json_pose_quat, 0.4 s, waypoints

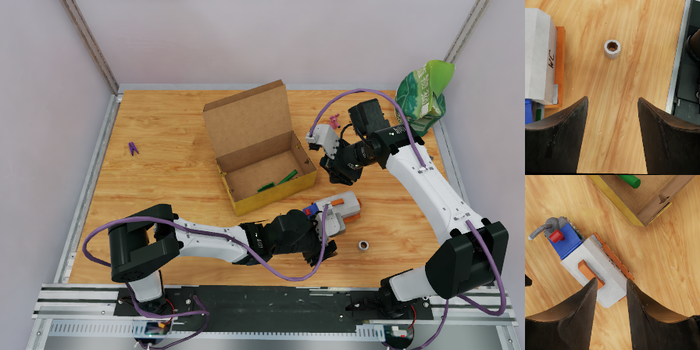R 286 -159 182, 23 49 -84, 94 -35 5, 32. L 131 -149 99, 21 -88 -42, -96 -26 6, 49. Camera -162 10 956, 50 2 -87, 1 -100 -1
{"right": {"position": [0.286, -0.159, 0.182], "rotation": [0.141, -0.784, -0.552, -0.247], "gripper": 0.032}, "left": {"position": [0.131, -0.149, 0.099], "rotation": [0.349, 0.679, -0.497, 0.413], "gripper": 0.049}}

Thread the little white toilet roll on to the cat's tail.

{"right": {"position": [0.316, -0.178, 0.202], "rotation": [0.086, -0.847, -0.436, -0.292]}, "left": {"position": [0.141, -0.213, 0.059], "rotation": [0.303, 0.697, -0.510, 0.403]}}
